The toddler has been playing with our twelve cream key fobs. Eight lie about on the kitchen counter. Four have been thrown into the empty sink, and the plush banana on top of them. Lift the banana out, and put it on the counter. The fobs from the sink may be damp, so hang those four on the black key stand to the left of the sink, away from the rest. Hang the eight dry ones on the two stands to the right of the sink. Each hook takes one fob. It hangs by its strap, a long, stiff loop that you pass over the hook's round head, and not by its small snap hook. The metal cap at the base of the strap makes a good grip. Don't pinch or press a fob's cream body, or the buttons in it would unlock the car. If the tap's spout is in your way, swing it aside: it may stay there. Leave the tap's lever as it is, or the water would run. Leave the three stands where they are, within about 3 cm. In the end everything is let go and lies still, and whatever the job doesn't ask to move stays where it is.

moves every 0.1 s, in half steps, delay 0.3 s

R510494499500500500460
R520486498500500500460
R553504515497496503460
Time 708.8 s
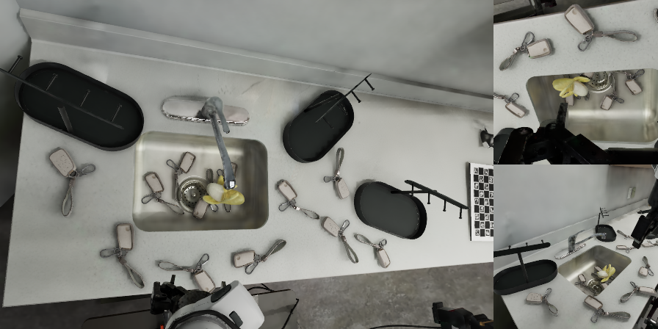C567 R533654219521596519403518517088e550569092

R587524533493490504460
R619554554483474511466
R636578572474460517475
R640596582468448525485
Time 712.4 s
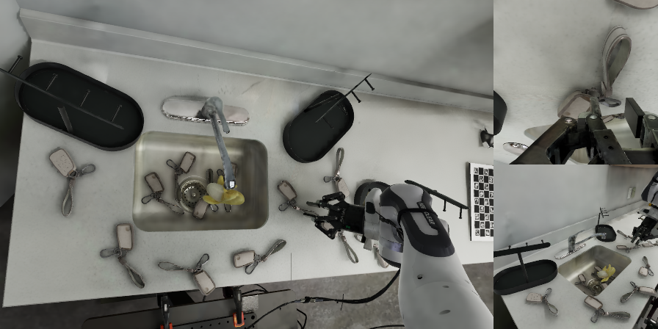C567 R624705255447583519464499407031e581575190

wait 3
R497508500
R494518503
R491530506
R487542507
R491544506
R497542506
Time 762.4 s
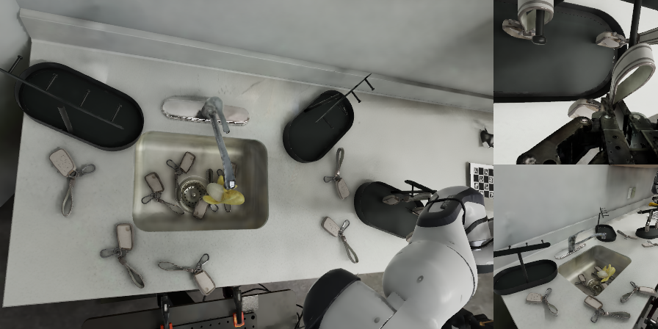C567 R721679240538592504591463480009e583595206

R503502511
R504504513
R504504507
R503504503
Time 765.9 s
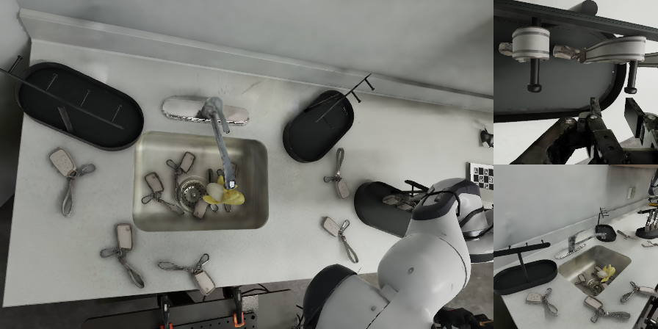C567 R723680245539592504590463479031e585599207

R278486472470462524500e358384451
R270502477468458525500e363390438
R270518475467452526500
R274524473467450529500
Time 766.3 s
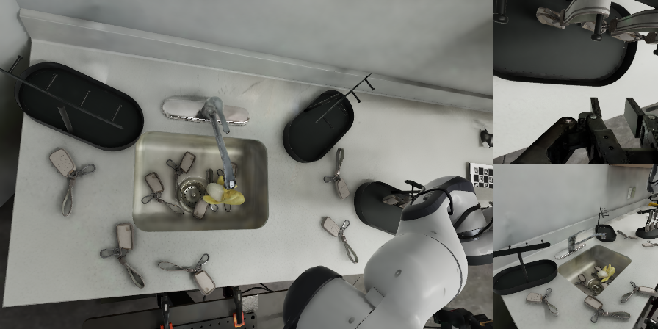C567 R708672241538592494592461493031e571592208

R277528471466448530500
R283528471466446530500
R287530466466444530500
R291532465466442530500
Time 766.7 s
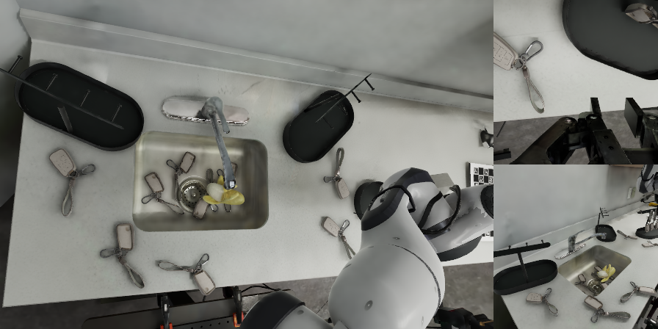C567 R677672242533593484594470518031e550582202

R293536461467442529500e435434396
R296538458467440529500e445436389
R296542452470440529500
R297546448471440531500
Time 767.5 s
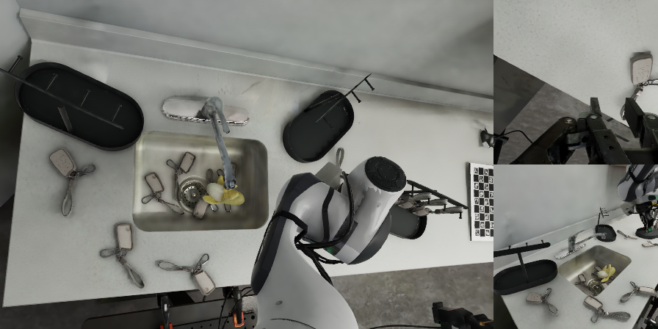C567 R618677240530591470574498567031e521571179

R319550430473448518500
R323550429476450515500
R325554428477454514500
R325556425479458512500
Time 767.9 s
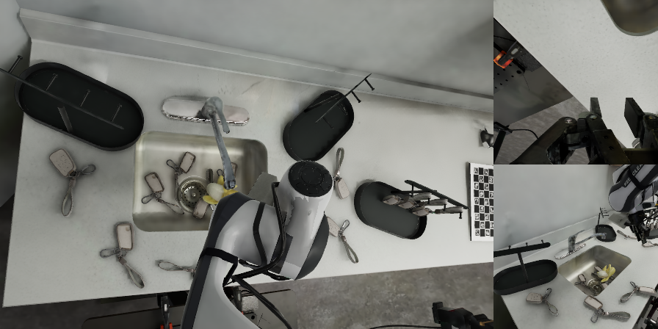C567 R588682235532589468555510583031e512569164

R329560426480464511500
R333562428481468507500
R361570431483476505500
R387574437484482504500
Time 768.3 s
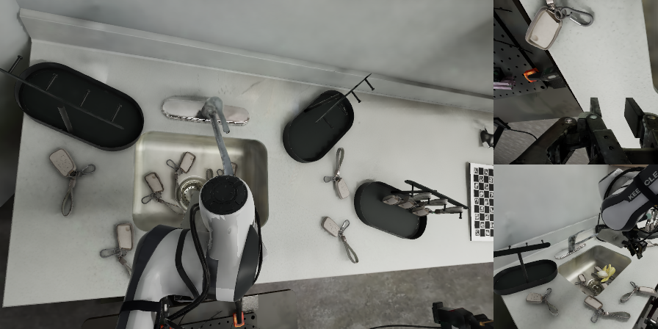C567 R561688228537587468534519592031e507569150

R434570449487490504500
R471562464491494506500
R493544481494498508500
R504530487496500507500
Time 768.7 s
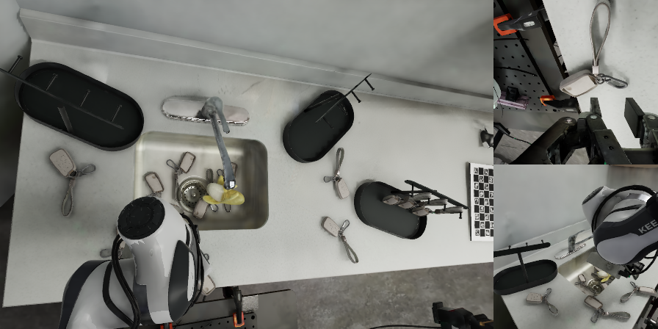C567 R539697221541585469522524595031e504571143

R504520487496500507500
R500518486496498507500
R496518487496496507500
R496518487496496507500
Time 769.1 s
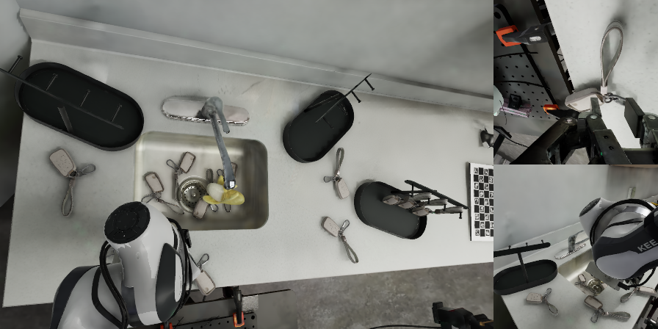C567 R537701219542585468521526594031e503572145

R497516486496496507500
R500512489496496507500
R500508492497498506500
R497504494
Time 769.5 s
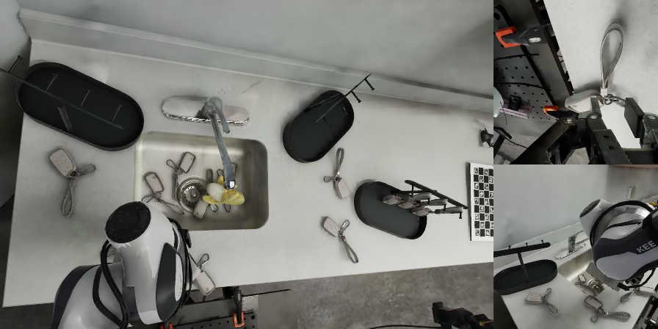C567 R537702219542585467521526594031e503572145

hold
hold
hold
hold
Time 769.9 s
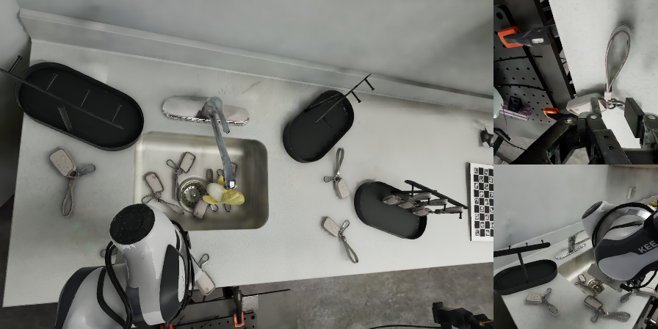C567 R537703217540585467519528594031e504571146

R504498501
R504498501
R504498501
R504498501
R504498501
R504498501
R506508497
R507518493
R510530490
R510542487
R509540489
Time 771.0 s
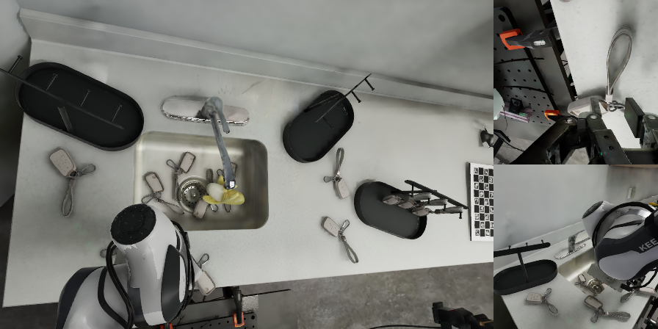C567 R537704217539586467519528594031e504571147

R509536492
R509524497
R506518500
R504510501
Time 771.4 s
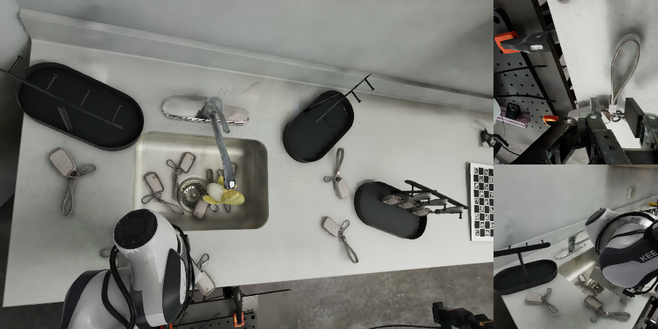C567 R538709215539586467519528594031e503571148

R504508501
R503506503
R504506501
R504506501
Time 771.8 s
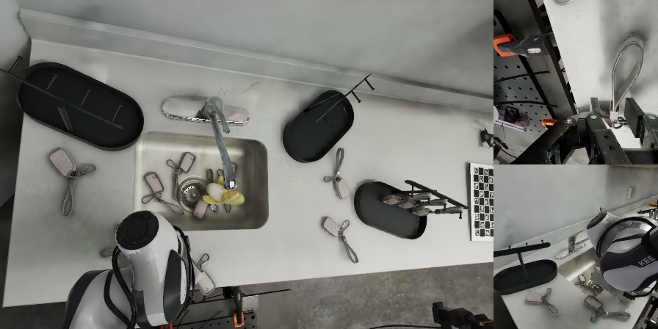C567 R538711215539586466519528594031e503572150

R504504501
R504504501
R503502503
hold
hold
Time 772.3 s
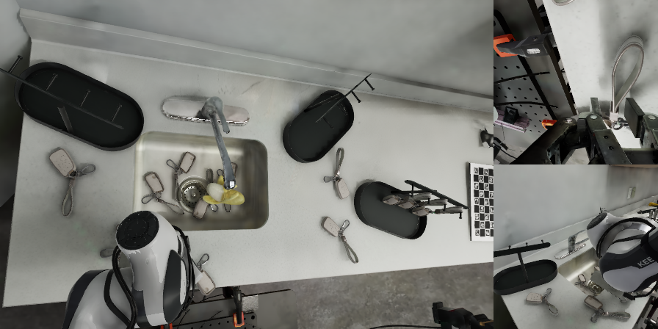C567 R538711215539586466519528594031e502572150

hold
R497498503
R496498501
R496498501501500501469
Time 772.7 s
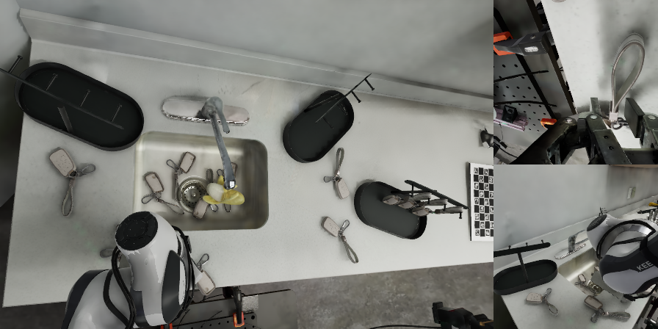C567 R539712215540585467519528594031e501573149

R496498501501500501469
R496498501499500501472
R497498500499500501483
R497498500499500501489
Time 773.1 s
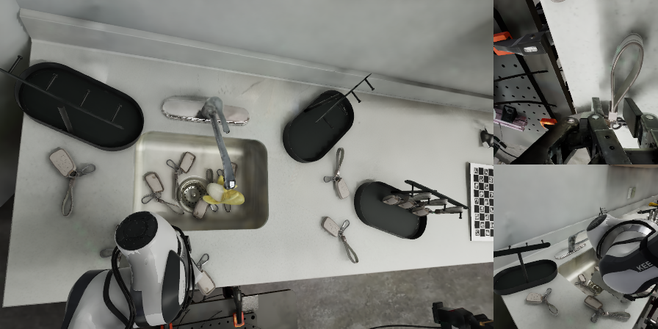C567 R539712215540585467519527594023e501573149

R499498499499502501490
R499500499499502501490
R500500497
R499500496
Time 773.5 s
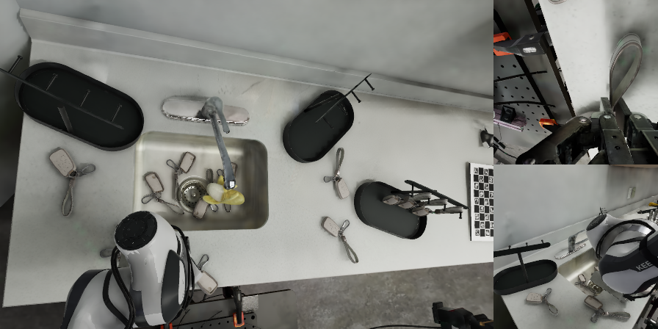C567 R539712215540586467519527594010e501573149

R499500496
R497500497
R496500496
R496500496
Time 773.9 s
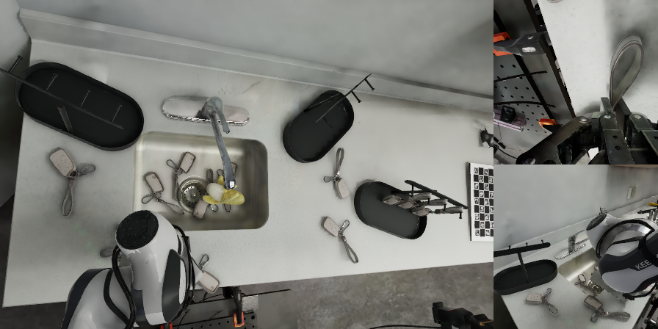C567 R539712215540586467519527594010e501573150

R496500496
R496500496
R497484497
R497468497
R499428501
R499394504
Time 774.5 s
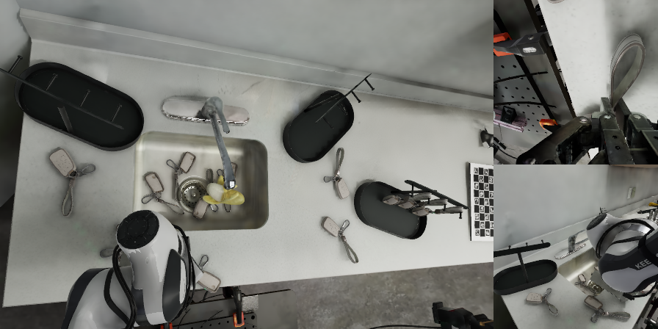C567 R539711215539586467519528594009e502573149

R518362513504502493491
R538348519509506489491
R589372531516516482491
R629398542522524476491
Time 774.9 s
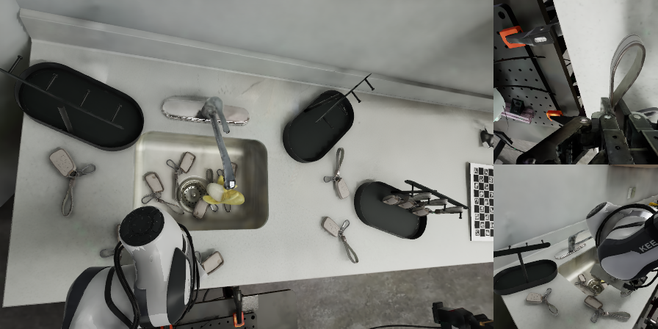C567 R539702216538586465521529594009e504571145

R663428545529530469491
R682448544533534465491
R690464544539538463491
R694472546545540460491
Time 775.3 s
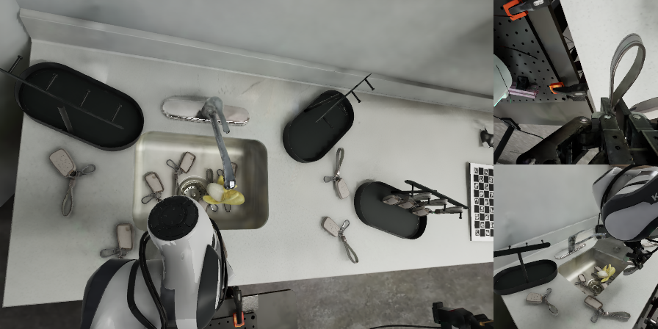C567 R550685221537587467530523593009e508568140

R694474546549542458491
R693474544552544458491
R690474544556546463491
R687478544560546464491
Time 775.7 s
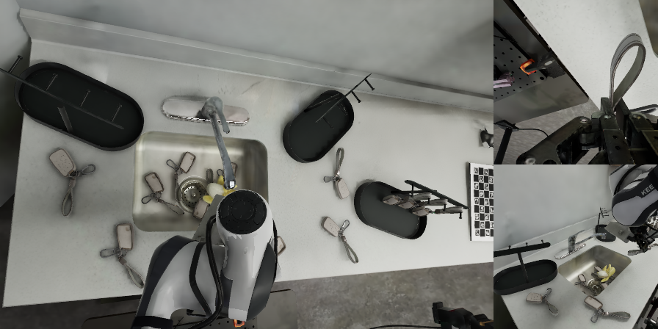C567 R576681227540587473551503586009e505570146

R683480543564546469491
R680482543567548472491
R679482541568548476491
R675484543571546481491
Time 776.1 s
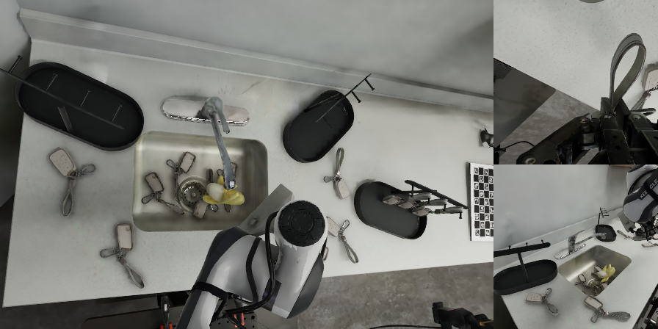C567 R605679233547587485569474568009e505572159

R672486546572542489491
R667484550574540493491
R657484554571534498491e677454548
R646482556566528503491
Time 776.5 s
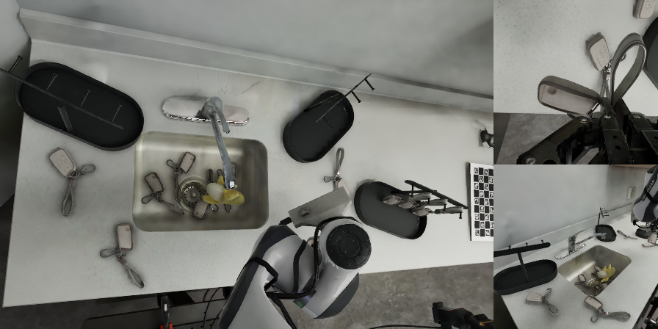C567 R633677236556583499577448536009e514573174

R628478555558522502491
R616474552551516501491
R601472547545512501491
R590474541540510501491
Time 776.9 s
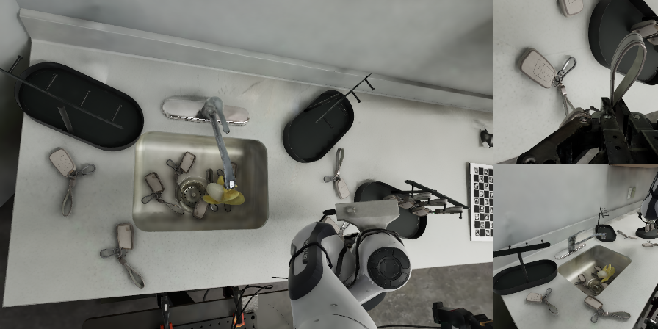C567 R658678238559580512580440504009e537568184

R579476533533508499491
R573478527526504498491
R562486527516500496491
R552494525507498496491
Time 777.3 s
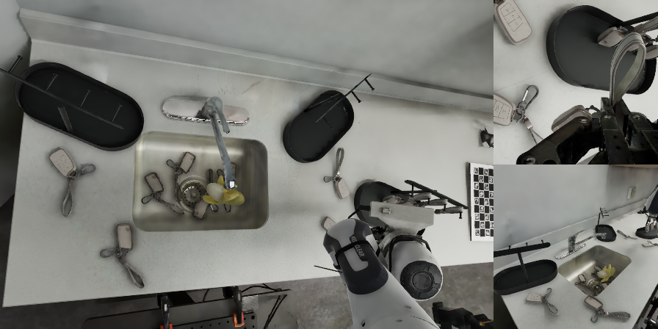C567 R676676241559578523581444483009e559565183

R536504532503496494491
R523516539501496496491
R512524541499494496491
R509530541497496497491
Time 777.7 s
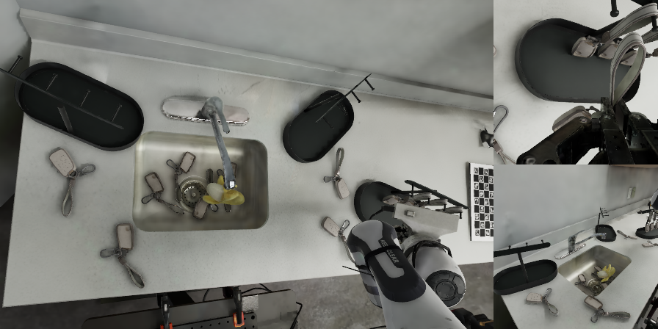C567 R688673242559575528580446476009e571565179

R506532535494496497491
R504534533494498497491
R500534525
R498534521
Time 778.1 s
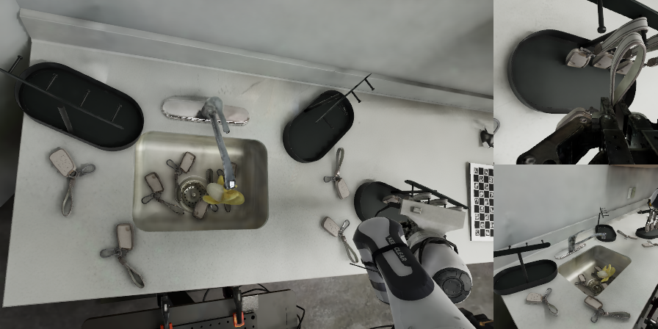C567 R691672245559575530580446476009e575566179

R495532518
R494530517
R493528515
R493528515
